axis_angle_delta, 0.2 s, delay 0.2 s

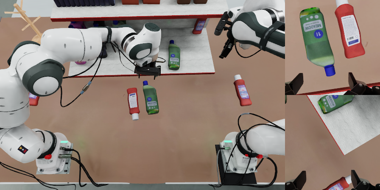R 431 -402 311, 0 -1 -100, 87 -49 0, 89. L 375 -9 126, -20 6 -98, 10 99 5, 88. Camera -94 15 1044, 36 0 -93, 0 -100 0

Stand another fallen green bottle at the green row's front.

right position: 0.0 0.0 0.0; gripper: 8.8
left position: -5.1 -2.1 -1.9; rotation: -0.11 0.73 0.67 19.0; gripper: 8.9
